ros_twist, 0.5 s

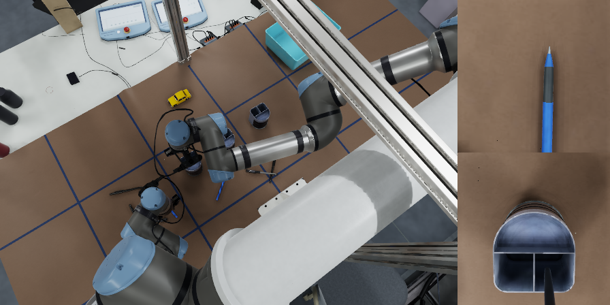R 485 276 221, 20 0 -98, 4 100 1, 8. L 328 457 77, 0 0 -100, 14 -99 -1, 33. Camera 61 329 1361, 25 -17 -95, -56 -83 0

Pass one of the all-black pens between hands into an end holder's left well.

right_twist: {linear: {x: -0.008, y: 0.001, z: -0.052}, angular: {x: 0.00, y: 0.00, z: 0.00}}
right_gripper: {position: 0.000}
left_twist: {linear: {x: 0.027, y: 0.003, z: -0.040}, angular: {x: 0.00, y: 0.00, z: 0.00}}
left_gripper: {position: 0.032}
